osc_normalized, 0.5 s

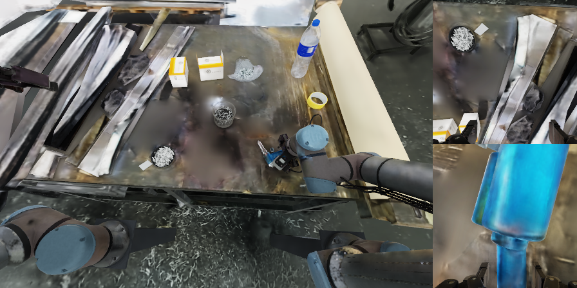R 389 -254 26, 24 -6 -97, -93 -31 -21, 57. L 373 499 433, 46 0 -89, -2 100 -1, 88. Camera 71 23 760, 44 4 -90, 5 -100 -2

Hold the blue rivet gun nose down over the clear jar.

[0.004, 0.000, 0.000, 0.001, 0.000, 0.000, 1.00, 0.000, 0.000, 0.000, 0.000, 0.000, 0.000, -1.00]
